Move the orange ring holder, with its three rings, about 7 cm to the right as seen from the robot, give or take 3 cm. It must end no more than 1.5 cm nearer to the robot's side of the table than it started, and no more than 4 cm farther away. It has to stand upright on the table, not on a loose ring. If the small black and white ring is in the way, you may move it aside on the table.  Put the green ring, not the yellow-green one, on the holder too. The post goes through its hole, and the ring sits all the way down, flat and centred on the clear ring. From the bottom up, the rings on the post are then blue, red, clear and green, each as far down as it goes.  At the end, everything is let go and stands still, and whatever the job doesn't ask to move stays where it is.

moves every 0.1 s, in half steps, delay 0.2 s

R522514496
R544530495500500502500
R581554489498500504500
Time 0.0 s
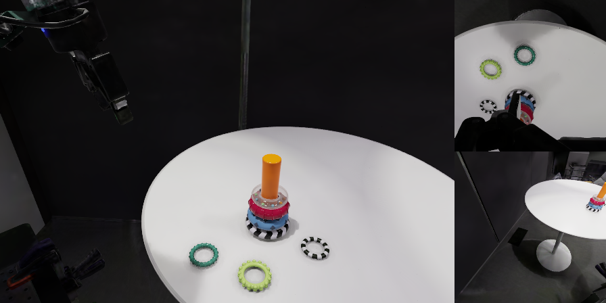C529 R455549365521598506440508579088e349464287

R611572481496498506500
R634584475495498508500
R646586474493498509500
R655584476493498509500
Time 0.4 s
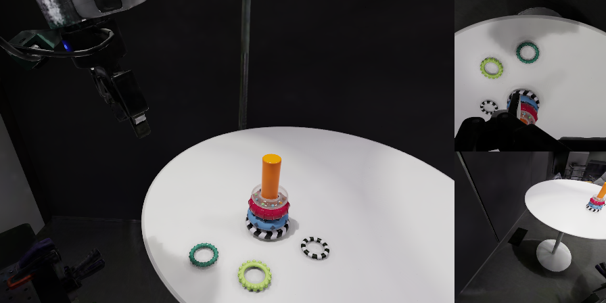C529 R464557364519598508440505580088e358459293

R657584475493496509500
R657584475493496509500
R657584477493496509500
R655586482495498508500
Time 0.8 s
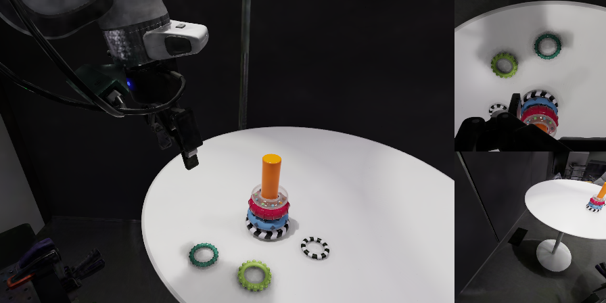C529 R483569359515599506440505580088e379453306

R655586486497498508500
R654588488497498508500
R656588488497496508500
R656590490496496506500
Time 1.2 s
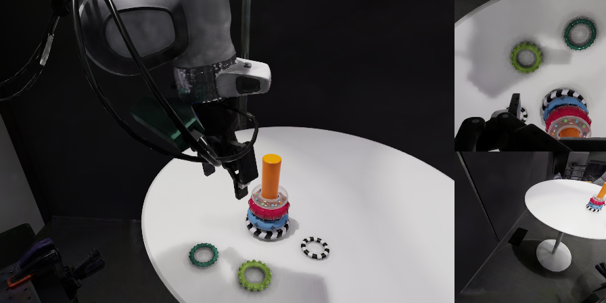C529 R500579356511599504439504579088e398454318

R656592494496496506500
R652596498498498506500
R649598502499498508500
R643602513499496510500
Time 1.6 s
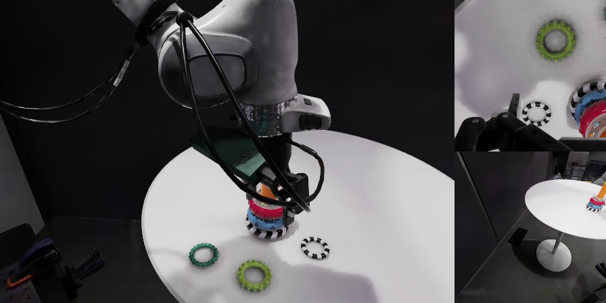C529 R522593354508600501439504579088e420464330

R638604519499496512500
R633608532501496512500
R627610538503498510500
R606598542503498510500
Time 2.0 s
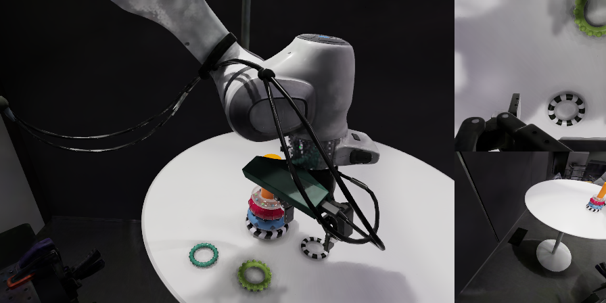C529 R537606354505600499438504579088e436477337

R586586541503498508500
R551564538504498506500
R527546536504500504500
R505532532506502504500
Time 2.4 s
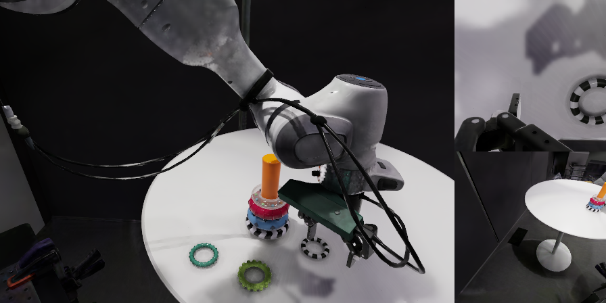C529 R550621358502600498437503578088e448493340

R494522527506502504500
R498512520504504502500
R503504514
R505498510
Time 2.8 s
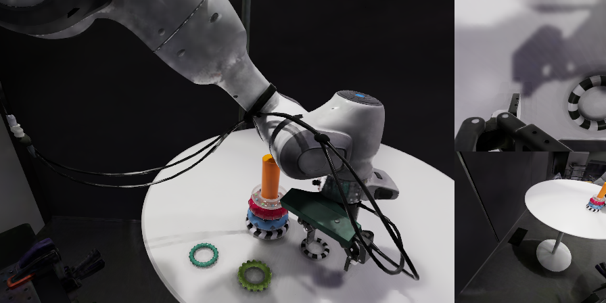C529 R550627362500600498436501577088e451499342

R507496509
R507496509
R507498507
R504498506
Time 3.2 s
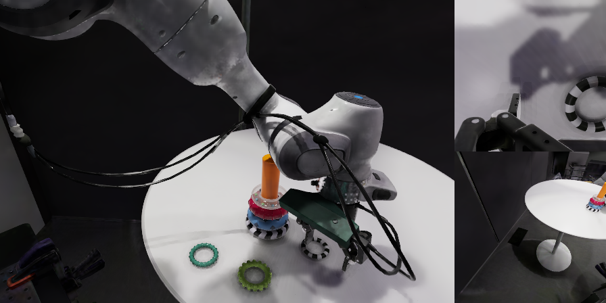C529 R550627362500600498437501577088e451499342

R502500504
hold
hold
hold
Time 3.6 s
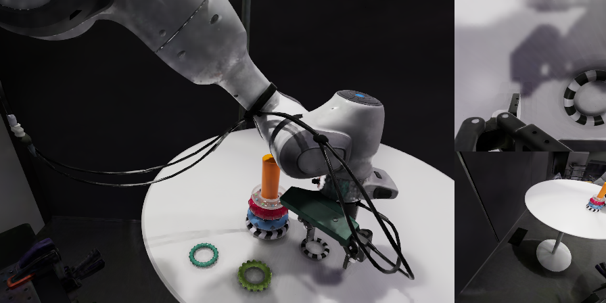C529 R551627363500600500438501578088e451499342

hold
hold
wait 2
R502500498500498502460
R504500496500498502460
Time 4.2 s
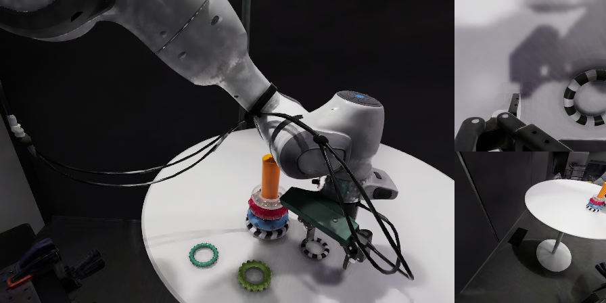C529 R551627363500600500438501578088e451500342

R504500496500498502460
R502500496500498502460
R500500494500500502460
R498500494500500502460
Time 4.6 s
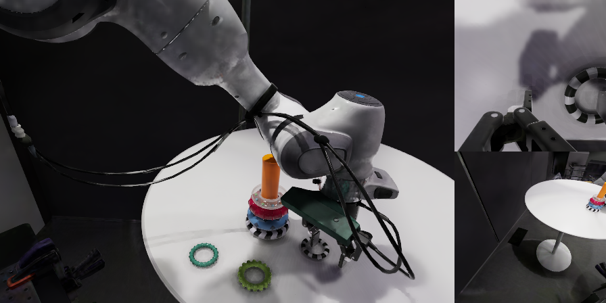C529 R551627363501600500438501578062e451500342

R498500494500500502460
R500498496500498502462
R500500498500498502471
R498500498500498500480
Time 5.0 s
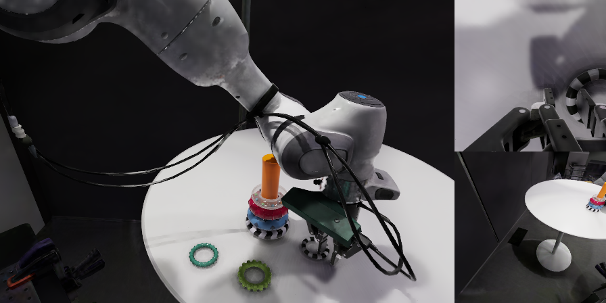C529 R551627363500600500438500579020e451500342

R502488496500498500488
R503476492500498500488
R510466475500498500488
R515460459
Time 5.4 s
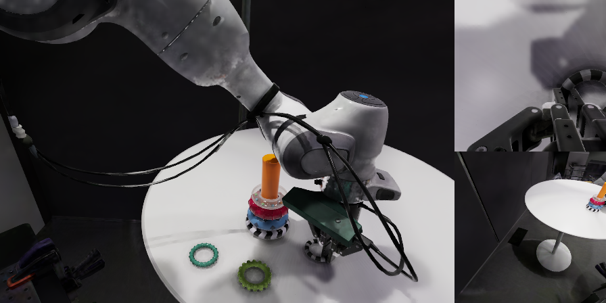C529 R552627362500600500438500579012e452500341

R519466442
R521474432
R517490436
R514502445
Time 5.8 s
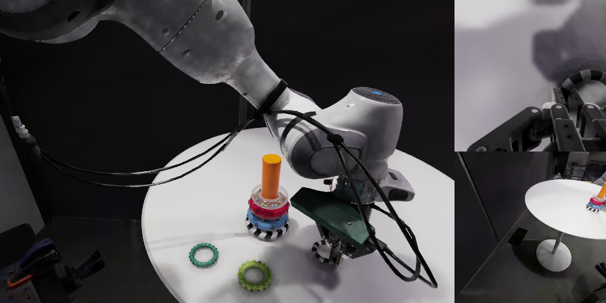C529 R555624356500600500438500579012e452500339

R509510463
R506516479
R506516494500496500522
R504516500500496500522
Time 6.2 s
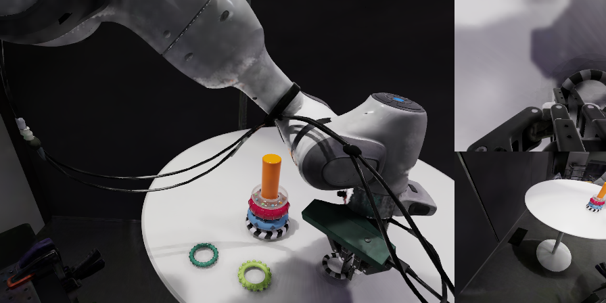C529 R557624349499600500439500579012e454500336

R504510502500496498522
R504504502500498498513
R504500502500498498505
R506498502
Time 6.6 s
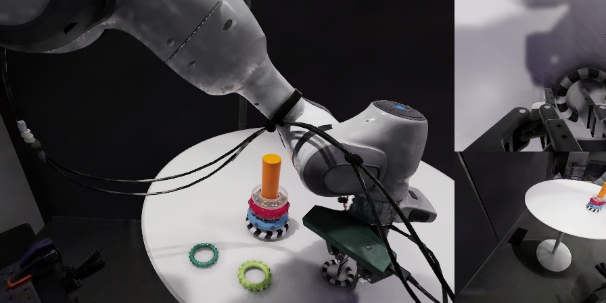C529 R557626348499600500438499579031e454502336

R506498502
R504500502
hold
hold
hold
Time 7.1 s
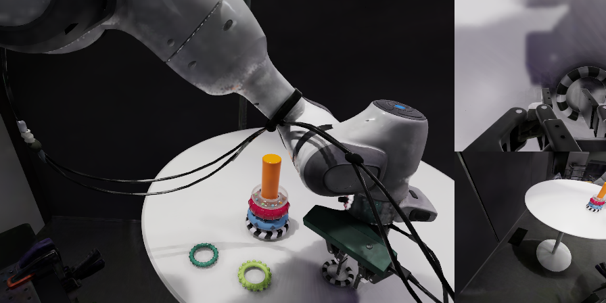C529 R557626349499600500438499578034e454502336

hold
R502472498
R502442498
R466412501500496498500
R426390500
R374392502498494502540
R334404507496494504540
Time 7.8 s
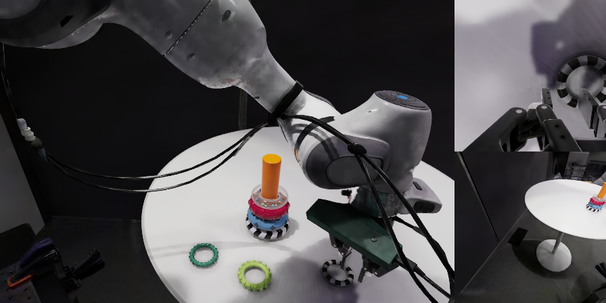C529 R558619350501600501437500578034e451496335

R308432511496494502540
R296456512496496502540
R292484513496496502534
R292502513496498500525
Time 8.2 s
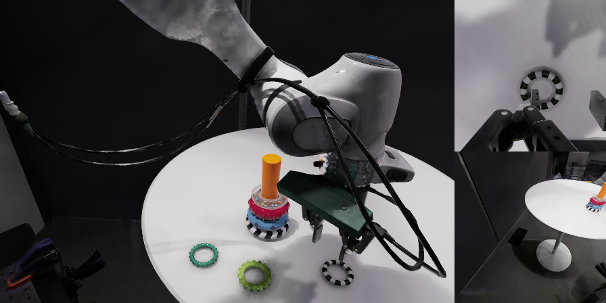C529 R543609353500600502434499575058e442483335

R301518516496500500517
R305526520496500498508
R313534523
R320538526498500498500
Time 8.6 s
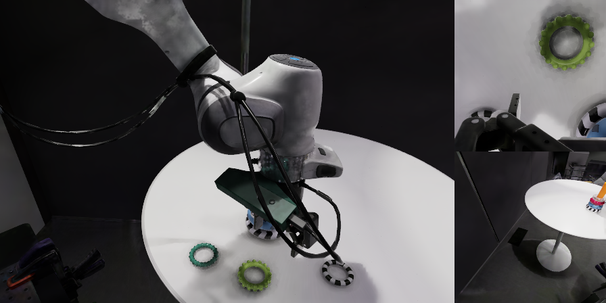C529 R515613358499600501432499573088e430471336

R337536525
R355532522
R396528510498502498500
R430526502
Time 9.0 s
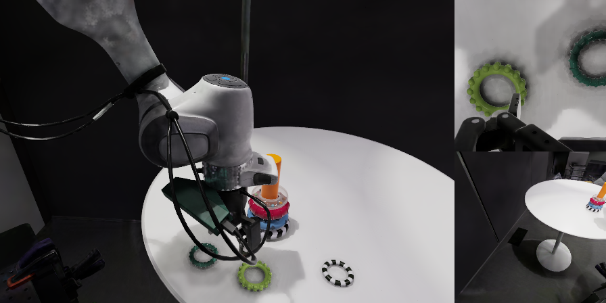C529 R493621364499600500430499571088e425468338

R459526493
R477530490500506498500
R485524489500506500500
R487518491500506500500
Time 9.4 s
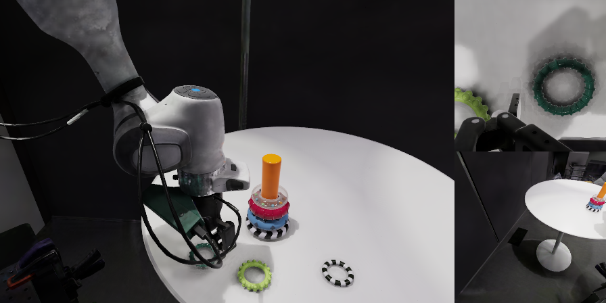C529 R486625365500600500429500570088e424468339

R489508493500508500500
R492502495500506500500
R492500495502506500500
R492498497502506500500
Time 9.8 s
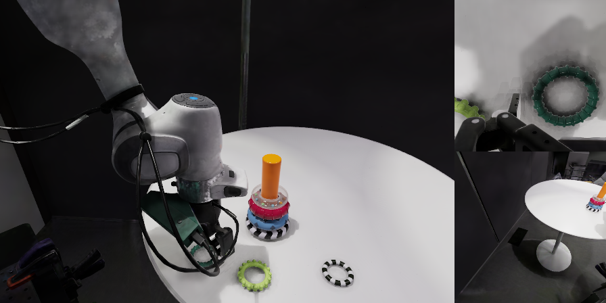C529 R486628365500600499429500570088e425470340

R492498495500506500500
R490498495
R490498497
R494498496
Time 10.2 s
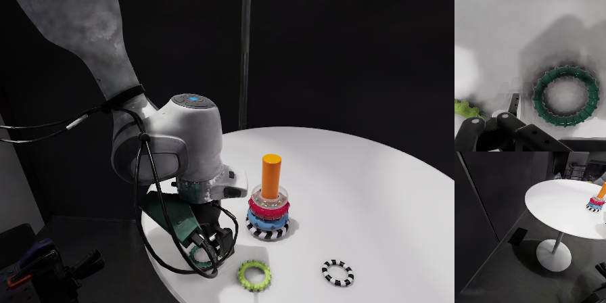C529 R486628365500600500430500571088e426470340

R496496500
R498494500
R498494502
R498494502
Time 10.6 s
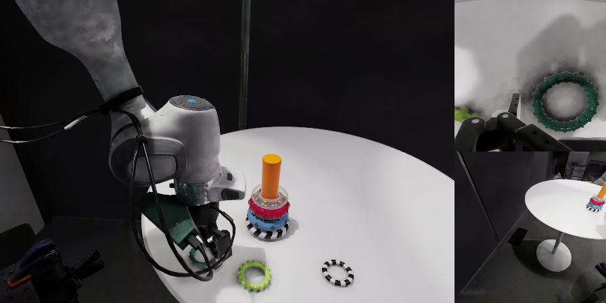C529 R485628364500600500431500572088e426470340

R498494500
R500496498
R500498496
R502500496
hold
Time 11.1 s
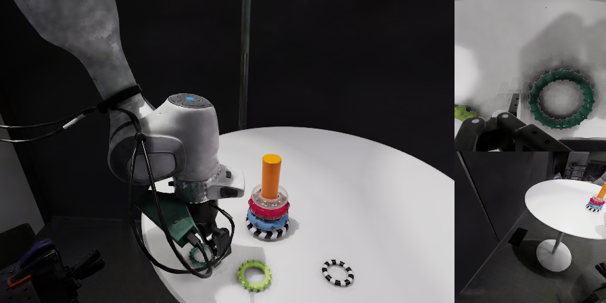C529 R485628365500600500431500572088e425469340

hold
hold
hold
R500502500500500500460
R502502498500500500460
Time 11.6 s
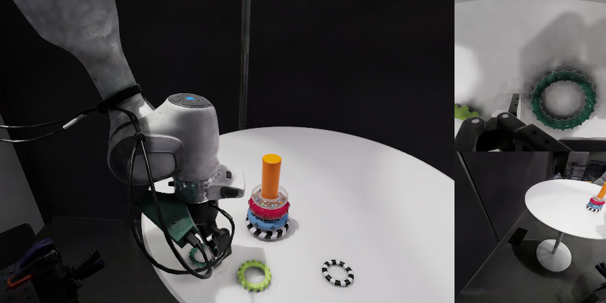C529 R485627364500600500431500572088e425469340

R502502498500500500460
R504502500500500500460
R506472502500500500460
R508446503500500500460
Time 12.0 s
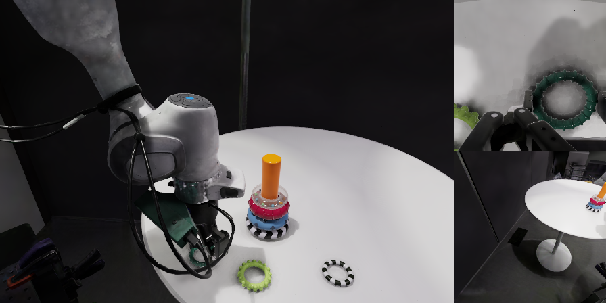C529 R485627364500600500431500572065e424469340

R525402512500500502460
R538370521500500502460
R548346526
R554336526
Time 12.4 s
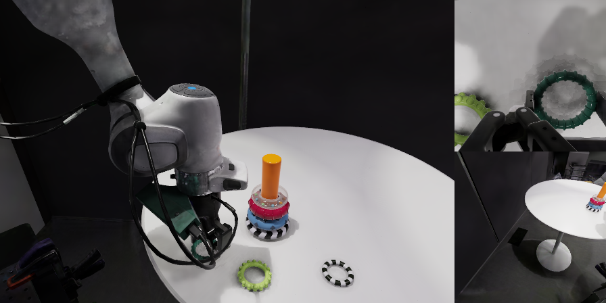C529 R487621365500600500431500572064e421466338

R552338524
R552342522
R554348522
R558352523
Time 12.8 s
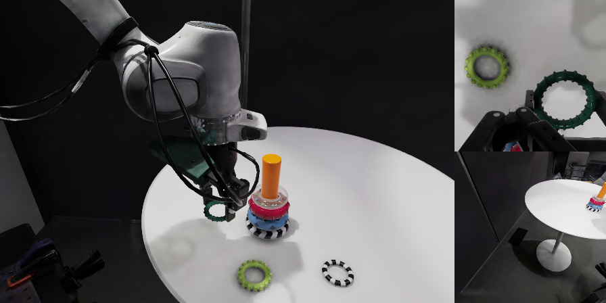C529 R496595370500600502431499572064e410459330

R575370536
R592388549
R607442564
R620492575494500502490
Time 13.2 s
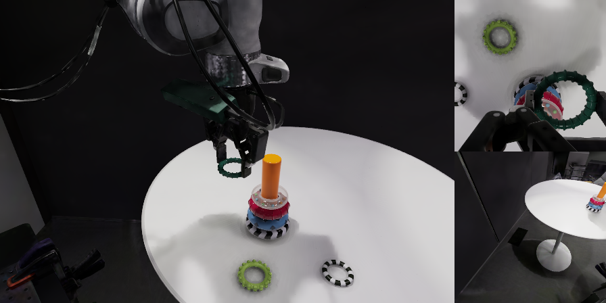C529 R504573375501600503431498572064e407457327

R608534570492500503490
R593556565494500504490
R562550547496500506490
R539534535498500506490
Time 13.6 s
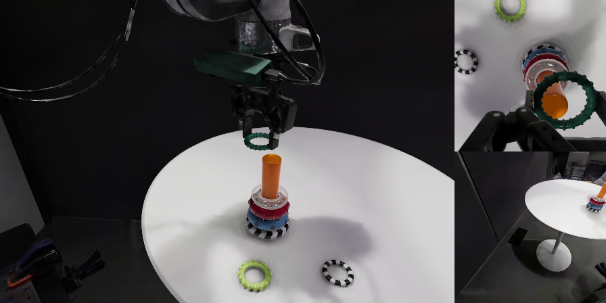C529 R516569382502600501431501572064e413460332

R522516522
R513504517
R507502515
R507504513
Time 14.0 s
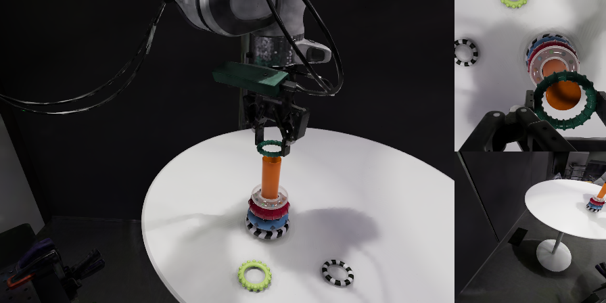C529 R521574385502600499430502572064e419465337

R507506511
R507508507
R506508502
R504504498
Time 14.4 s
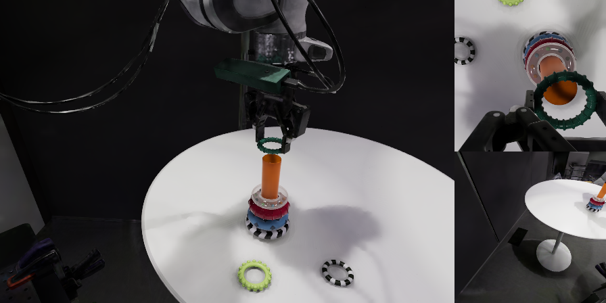C529 R522574387500600500431500572064e420465338

hold
hold
R496496500
R496496500
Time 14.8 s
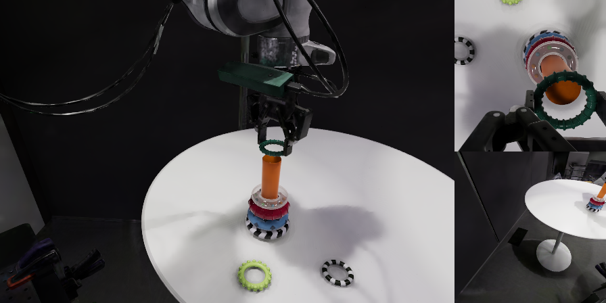C529 R523575387500600500431500572064e422466338

R496498500
R496498498
R498498498
R498498498
R498498498
R494506498
R492516499
R492524499
R494528498
R498532500
R502534502
R506538504
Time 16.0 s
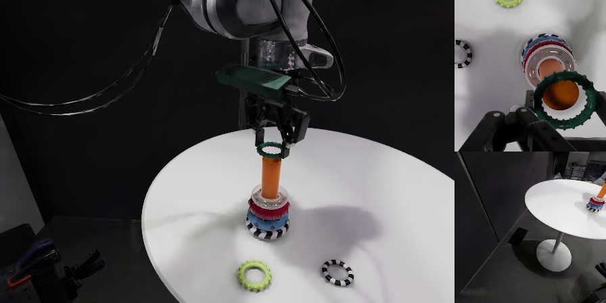C529 R521577387498600499431499572064e422466338

R508544505
R508554505
R508562505
R508570503
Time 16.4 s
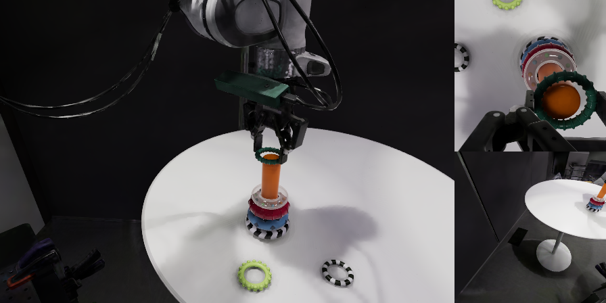C529 R521581387498600499431499572064e423467339

R508574503
R508568503
R508560503
R508546503
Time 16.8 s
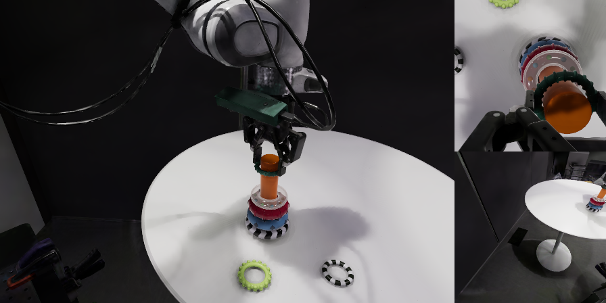C529 R521588387498600499431499572064e425469341

R508536503
R508528501
R508522501
R506520502502500496514
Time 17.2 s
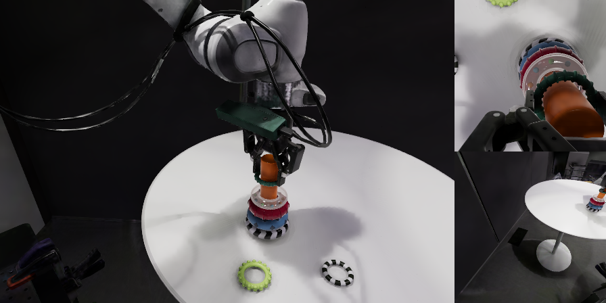C529 R521594387498600499431499572064e427471342

R506518502502500496514
R506514502502500496514
R506512502502500496509
R506496504
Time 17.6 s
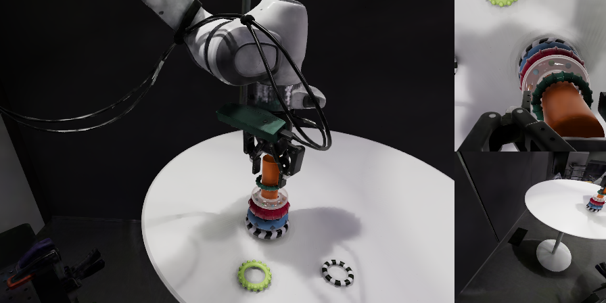C529 R521594387498600499431499572073e427472342

R506482502
R506470504
R506458506
R504464504
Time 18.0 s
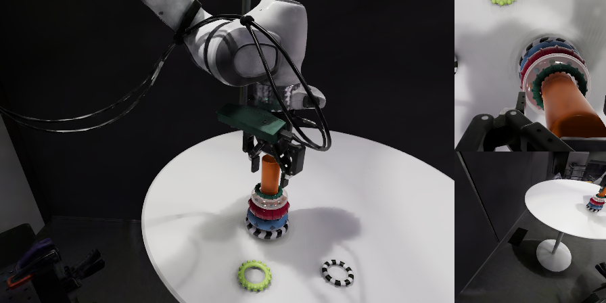C529 R521594387499600500431499572078e427471342

R500474500
R496486498
R496492496
R498496496
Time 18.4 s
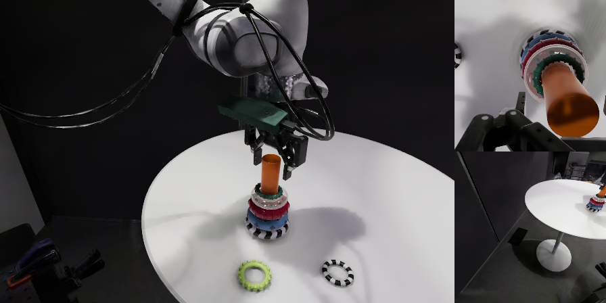C529 R522590388500600501431500572078e426470341

R498496498
hold
hold
hold
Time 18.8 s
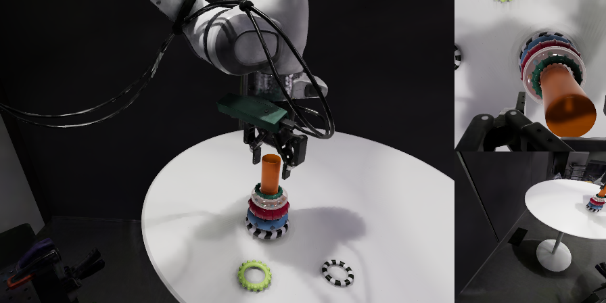C529 R522589388499600501431499572078e426470341

hold
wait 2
R502500498498500498460
R500500498498500500460
R500500500500502500460
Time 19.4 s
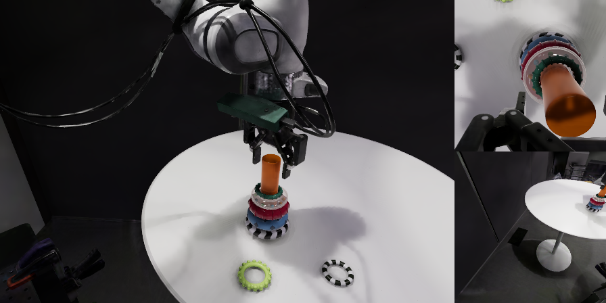C529 R522589388500600500430500572075e425470341

R500500502500502500460
R500500502500502500460
R500500500500500500460
R502492500500500500460
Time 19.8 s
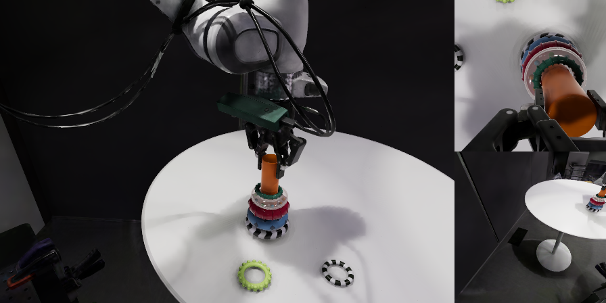C529 R522589387500600500431500572043e425470341

R504482498500500500460
R517474489500500500460
R528468480
R547470464
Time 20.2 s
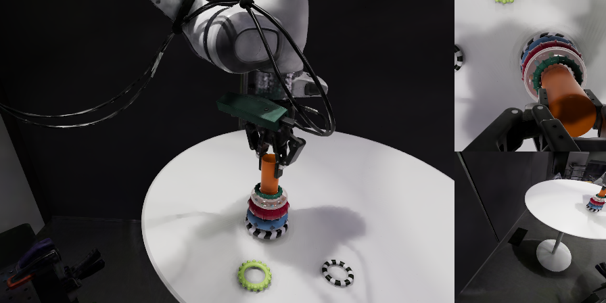C529 R522589388499600500431500572040e426470341

R560478451
R566490447
R568504448
R559518461
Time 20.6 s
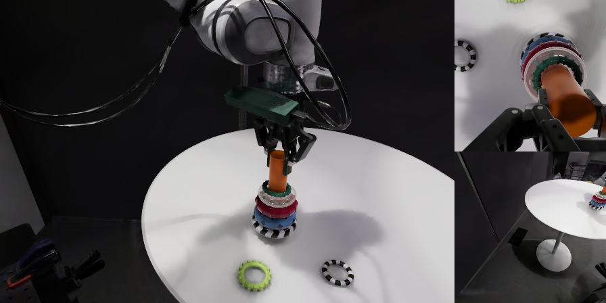C529 R526585383499600500432500574040e427470339

R550526474
R535528489502494500490
R526524498502494500490
R520518504502494500490
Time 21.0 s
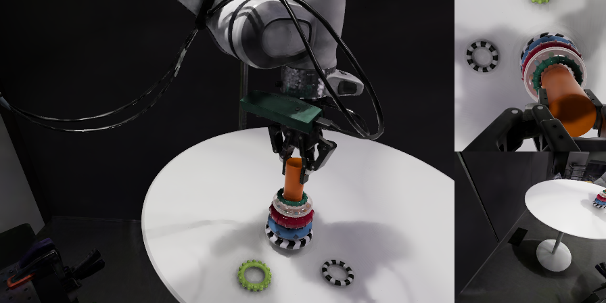C529 R533586377500600499433500574040e430472338

R518514505504494498490
R518510505504494498490
R516510505504494498490
R516508505504494498490
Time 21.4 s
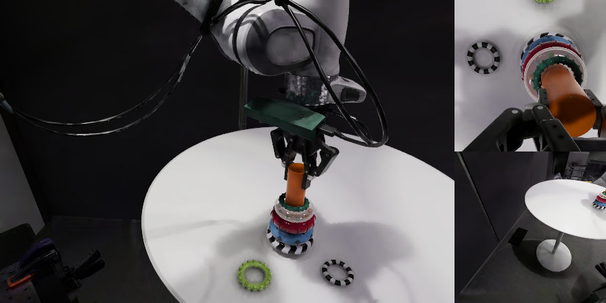C529 R534588376499600498433501574040e431473339

R518508505504496498490
R518506505504496498490
R518506505504496498490
R516506505504496498490
R512506503
R508504503
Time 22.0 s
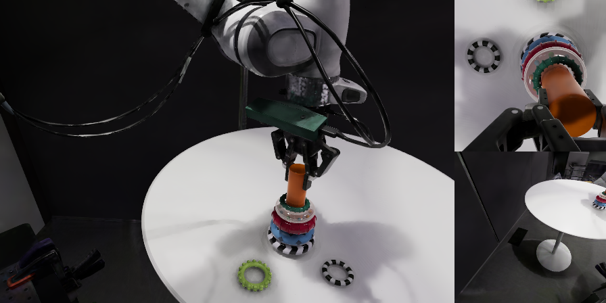C529 R534589376499600498431501573040e432474339

R504502502
hold
hold
hold
